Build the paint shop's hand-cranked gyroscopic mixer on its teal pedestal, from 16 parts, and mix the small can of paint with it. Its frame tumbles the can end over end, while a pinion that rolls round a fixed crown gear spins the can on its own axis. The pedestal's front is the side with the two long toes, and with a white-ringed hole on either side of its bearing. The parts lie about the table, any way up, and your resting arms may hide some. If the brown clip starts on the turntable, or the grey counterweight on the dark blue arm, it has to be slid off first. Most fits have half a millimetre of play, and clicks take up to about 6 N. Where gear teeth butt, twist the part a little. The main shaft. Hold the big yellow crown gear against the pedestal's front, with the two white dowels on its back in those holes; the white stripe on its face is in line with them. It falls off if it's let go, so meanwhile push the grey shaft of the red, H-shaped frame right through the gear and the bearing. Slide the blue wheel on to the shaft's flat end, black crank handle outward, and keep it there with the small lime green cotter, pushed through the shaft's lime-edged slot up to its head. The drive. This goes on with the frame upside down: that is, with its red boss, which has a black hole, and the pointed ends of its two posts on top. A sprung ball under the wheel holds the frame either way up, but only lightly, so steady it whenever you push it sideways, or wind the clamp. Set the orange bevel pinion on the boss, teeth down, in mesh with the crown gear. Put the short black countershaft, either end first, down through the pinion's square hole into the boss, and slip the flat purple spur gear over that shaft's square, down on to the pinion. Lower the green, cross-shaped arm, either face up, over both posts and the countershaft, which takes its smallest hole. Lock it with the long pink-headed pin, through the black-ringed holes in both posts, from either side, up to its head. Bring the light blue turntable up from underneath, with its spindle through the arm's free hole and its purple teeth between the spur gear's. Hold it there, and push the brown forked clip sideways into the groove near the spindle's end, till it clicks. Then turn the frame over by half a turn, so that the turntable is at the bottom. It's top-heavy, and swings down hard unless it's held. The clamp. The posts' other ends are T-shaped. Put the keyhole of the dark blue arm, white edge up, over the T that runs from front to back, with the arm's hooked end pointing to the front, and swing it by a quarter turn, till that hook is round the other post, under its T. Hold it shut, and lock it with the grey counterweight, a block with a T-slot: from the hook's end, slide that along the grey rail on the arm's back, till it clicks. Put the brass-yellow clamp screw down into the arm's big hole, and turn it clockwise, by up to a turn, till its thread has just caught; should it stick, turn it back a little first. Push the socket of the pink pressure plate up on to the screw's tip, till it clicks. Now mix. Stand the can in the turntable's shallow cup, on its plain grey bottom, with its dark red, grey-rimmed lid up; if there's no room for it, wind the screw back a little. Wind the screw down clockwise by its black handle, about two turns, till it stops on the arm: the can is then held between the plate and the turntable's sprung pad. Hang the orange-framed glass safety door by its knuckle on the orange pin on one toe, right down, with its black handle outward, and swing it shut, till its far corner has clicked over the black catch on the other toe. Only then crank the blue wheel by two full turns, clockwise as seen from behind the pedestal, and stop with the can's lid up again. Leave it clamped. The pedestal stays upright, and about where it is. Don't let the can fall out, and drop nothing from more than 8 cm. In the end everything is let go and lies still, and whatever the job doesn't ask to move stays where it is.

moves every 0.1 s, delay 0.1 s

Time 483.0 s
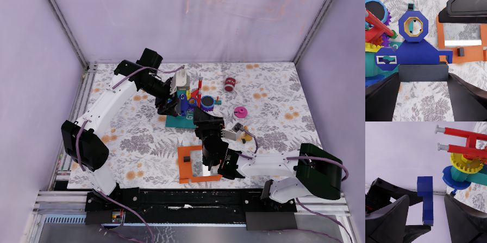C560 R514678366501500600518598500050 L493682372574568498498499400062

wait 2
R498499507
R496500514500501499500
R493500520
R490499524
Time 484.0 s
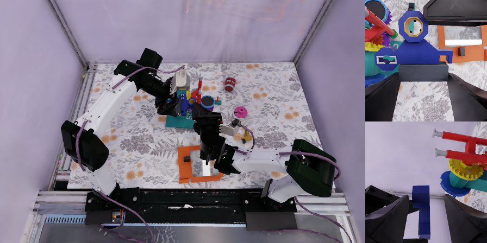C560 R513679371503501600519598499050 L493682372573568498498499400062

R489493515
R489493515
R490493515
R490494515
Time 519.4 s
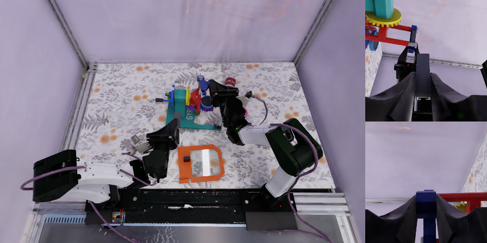C560 R529686406489499599499600500024 L492682358506499600481402501018

hold
R500499499500502500490
R499499498500504500490
R499499498501506500490
R499499497501507500490
R499499498501507499490
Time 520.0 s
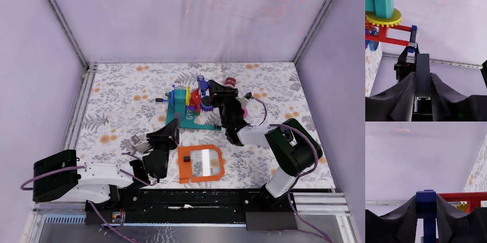C560 R529686405493499600498600501024 L492682358506499600481402501018

R499499498501507499490
R499499499501508499490
R499500499501508499490
R499500500501509500490
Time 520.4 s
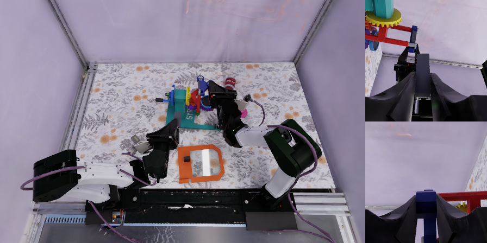C560 R529685404499499600499600501024 L492682358506499600481402501018

R499500500501509500490
R498500499501509500490
R498500499501509500490
R497500499501509500490
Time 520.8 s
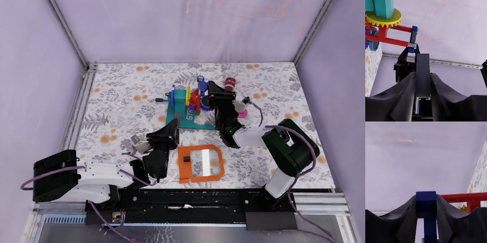C560 R529685404505499600499600501024 L492682358506499600481402501018

R497500498501509500490
R497500499501507500490
R497500499501505500490
R496500500501503500490
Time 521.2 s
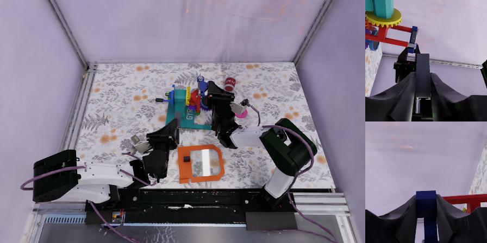C560 R529685403512499599499600501024 L492682358506499600481402501018

R496500500
R496500500
R496500500
R496500500
R496500500
R496500500
R496500500
R496500500
R496500500
R496500500
R498500499501504500490
R499500499501507500490
R500500500501507500490
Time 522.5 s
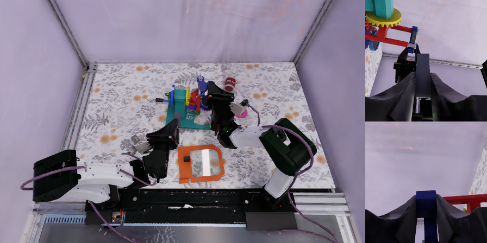C560 R529685403513499599499600501024 L492682358506499600481402501018

R500500502501506500490
R501500504501504500490
R501501505501504501490
R501501506500503501490
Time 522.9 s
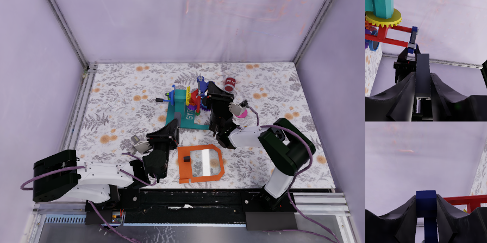C560 R529685403515499599499600501024 L492682358506499600481402501018

R501501506500503501490
R500501505499504501490
R498501503499505500490
R498501502499507500490
R497501501499508500490
R497501500499508501490
